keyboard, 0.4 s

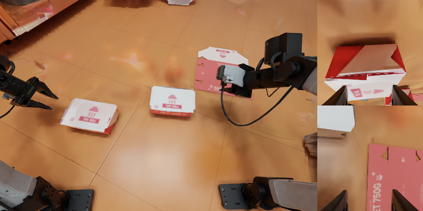R 255 401 325, -38 79 49, 15 -46 87, 43. L -403 441 262, 50 86 -4, 18 -6 98, 44. Camera 545, 1 87 50, 100 -1 0

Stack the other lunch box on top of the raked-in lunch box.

R> a86 r3 s31 k6 j1
